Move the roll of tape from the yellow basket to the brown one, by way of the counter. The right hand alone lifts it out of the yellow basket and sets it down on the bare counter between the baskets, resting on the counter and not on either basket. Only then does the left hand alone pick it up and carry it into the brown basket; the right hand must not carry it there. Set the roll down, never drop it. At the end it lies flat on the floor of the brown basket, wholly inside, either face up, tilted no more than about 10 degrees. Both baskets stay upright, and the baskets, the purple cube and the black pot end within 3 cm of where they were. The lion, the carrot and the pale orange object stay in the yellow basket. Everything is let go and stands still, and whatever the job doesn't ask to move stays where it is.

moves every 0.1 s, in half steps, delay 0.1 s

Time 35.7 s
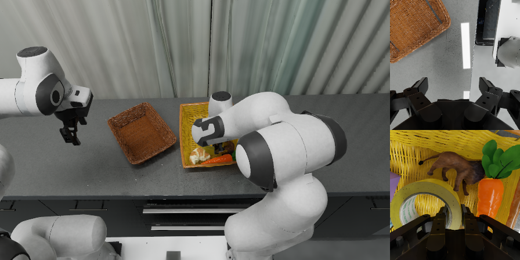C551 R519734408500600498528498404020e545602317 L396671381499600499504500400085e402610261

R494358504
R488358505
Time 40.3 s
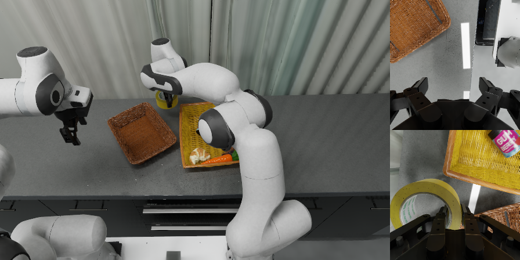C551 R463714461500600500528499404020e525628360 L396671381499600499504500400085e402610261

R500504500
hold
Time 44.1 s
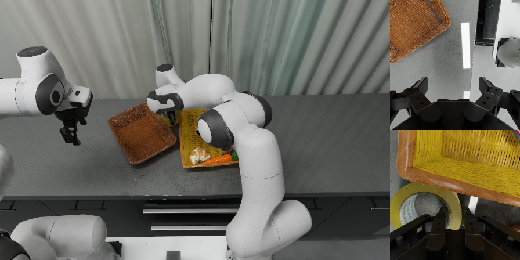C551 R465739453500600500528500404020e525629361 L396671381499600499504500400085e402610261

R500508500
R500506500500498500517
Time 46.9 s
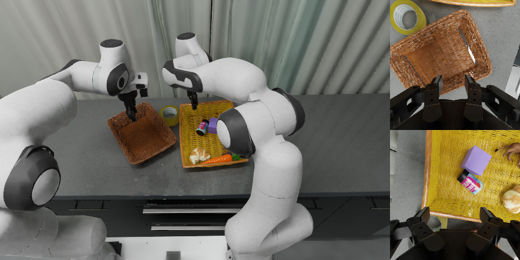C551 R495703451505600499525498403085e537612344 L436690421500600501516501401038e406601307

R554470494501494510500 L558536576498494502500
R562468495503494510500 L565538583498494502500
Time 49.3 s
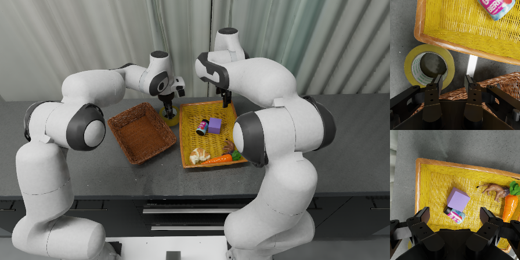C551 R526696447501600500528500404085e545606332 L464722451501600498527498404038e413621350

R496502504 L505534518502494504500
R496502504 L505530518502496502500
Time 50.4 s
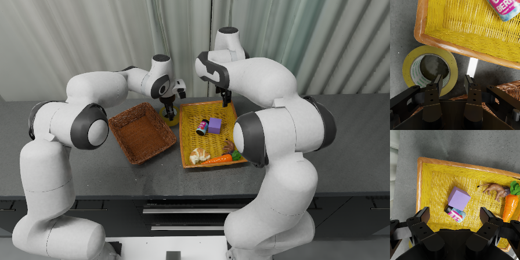C551 R525696448500600500528500404085e545606332 L465727453500600499529499404038e414623352

L498498504
L498496500
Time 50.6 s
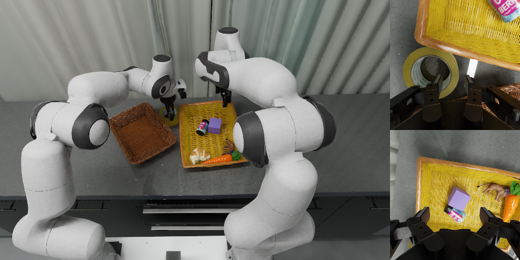C551 R525696448500600500528500404085e545606332 L465727453500600499529499404038e415623353

L498496498
L498498496
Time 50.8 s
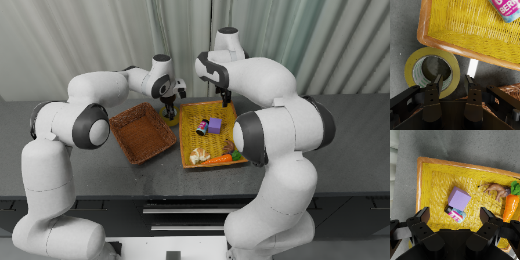C551 R525696448500600500528500404085e545606333 L465727454501600500529499404038e415623353

L498498496
L498498496
L498498496
L498498496
L498498496
L498498496
L498498496
L498498496
L498498496
L498498496
L498498496
L500498496
L504508496
L508518497
L508534497
L508548497
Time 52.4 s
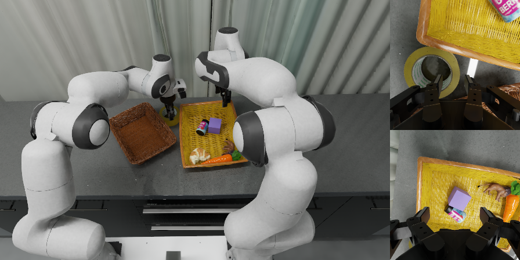C551 R525696448500600500528500404085e545606333 L465728453500600499529499404038e415624353

L506554500
L508552503
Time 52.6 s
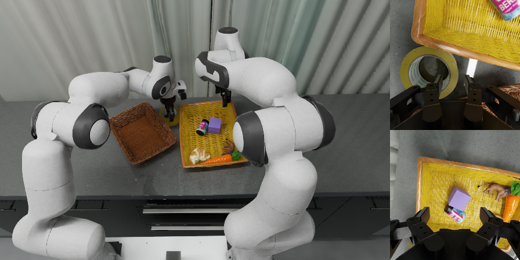C551 R525696448500600500528500404085e545606333 L465730452500600498529498404038e415624353

L507546508
L507540508
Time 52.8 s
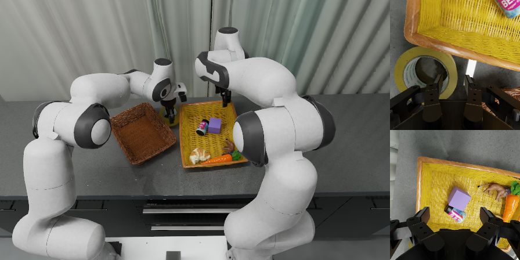C551 R525696448500600500528500404085e545606333 L465733452500600497529498404038e415625355

L507534508
L507534508506498500500
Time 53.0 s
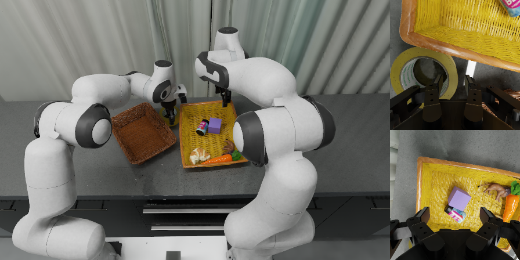C551 R525696448500600500528500404085e545606333 L465735452500600497529498404038e415626355

L507532508506498500500
L507528508
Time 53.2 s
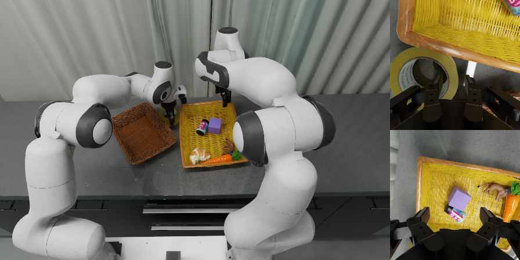C551 R525696448500600500528500404085e545606333 L465736452500600498529498404038e415626355

L507524508
L507522508504498498462
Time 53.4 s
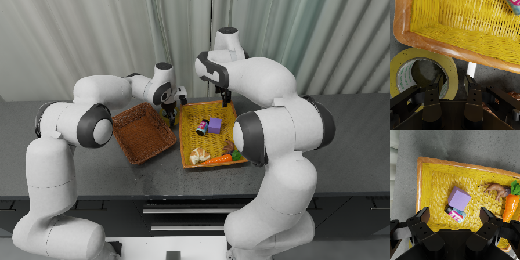C551 R525696448500600500528500404085e545606333 L465737452499600498529498404038e415626356

L507520508504498498462
L507518508504498498463
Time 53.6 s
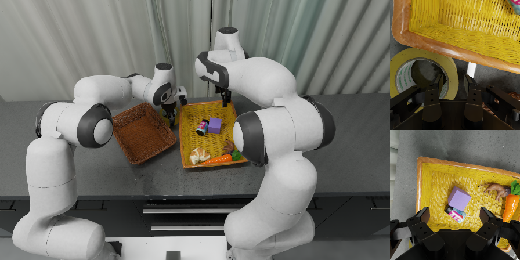C551 R525696448500600500528500404085e545606333 L465737452499600498529498404030e415627356

L506518506504498500477
L504520504502498500479
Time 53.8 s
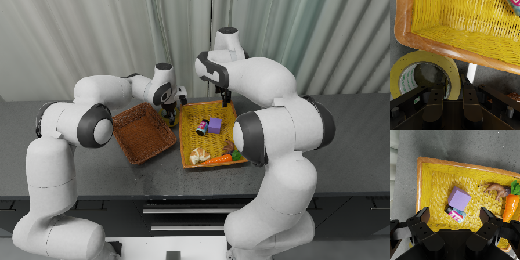C551 R525696448500600500528500404085e545606333 L465737453500600499529499404021e415627356

L504520504502498500479
L504520502502498500479
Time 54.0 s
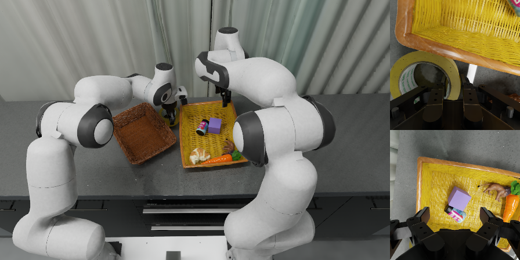C551 R525696448500600500528500404085e545606333 L466737453500600499529500404021e416627356

L502518500
L502518500
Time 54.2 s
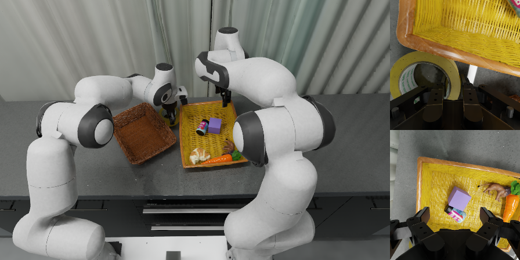C551 R525696448500600500528500404085e545606333 L466737453500600500530500405021e416627356

L502518500
L497504510
L493488519
L489474537
L484462553
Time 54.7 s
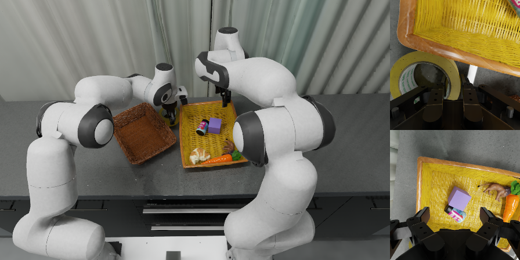C551 R525696448500600500528500404085e545606333 L465737453500600500530500405021e416627356

L485436559
L488410555
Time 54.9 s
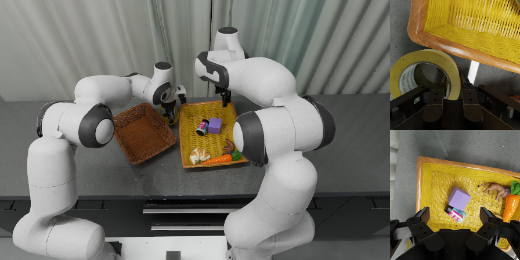C551 R525696448500600500528500404085e545606333 L464737456499600501531501405021e416627357

L495376542
L500352528498506496490
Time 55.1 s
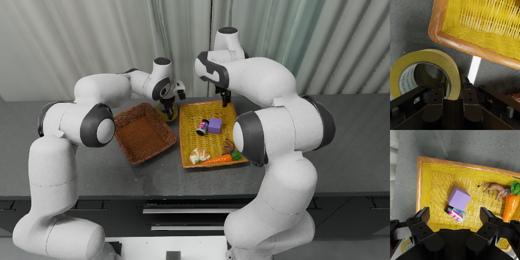C551 R525696448500600500528500404085e545606333 L463733460498600501532501405021e416628357

L497344508498506496490
L495340488498506496490
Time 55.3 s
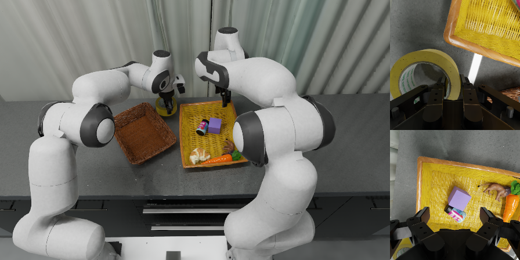C551 R525696448500600500528500404085e545606333 L462723463497600501532502405021e416627357

L480368455496506494490
L468394430495506492490
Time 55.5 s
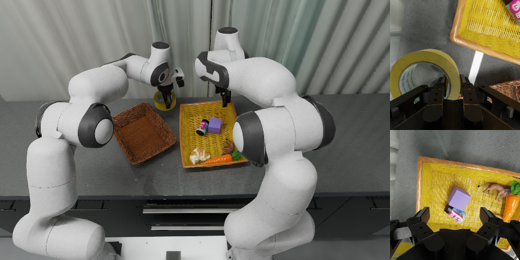C551 R525696448500600500528500404085e545606333 L461717463497600502532503405021e415626355

L464424423495506492490
L454448405495506492490
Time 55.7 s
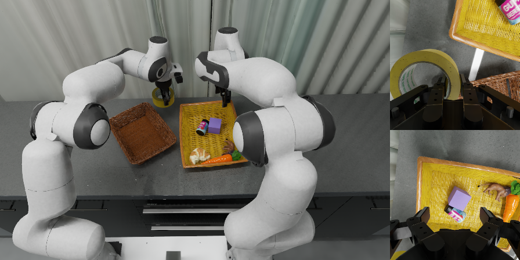C551 R525696448500600500528500404085e545606333 L459711461497600502532503405021e414623352

L450460396495506492490
L447464390497506492490
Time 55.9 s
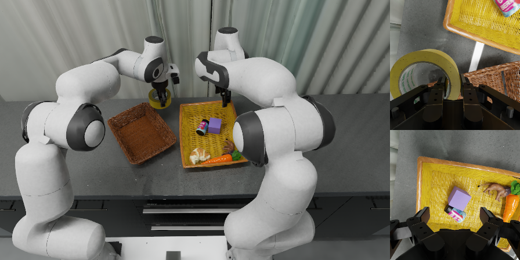C551 R525696448500600500528500404085e545606333 L455709455497600500532501405021e412618347

L461464411499506492490
L461464409499506492490
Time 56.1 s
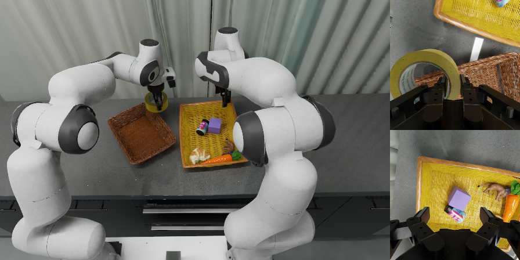C551 R525696448500600500528500404085e545606333 L451709449497600499532500405021e410614342

L461466407501506492490
L456470401501506492490
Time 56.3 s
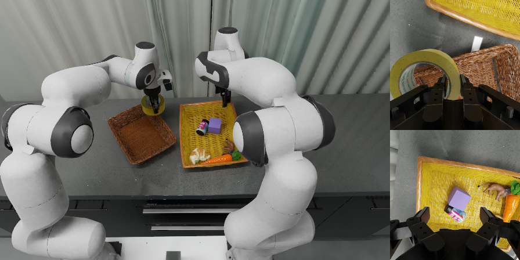C551 R525696448500600500528500404085e545606333 L449709446497600499532500405021e409612339

L465470418501506492490
L461478415502504494490
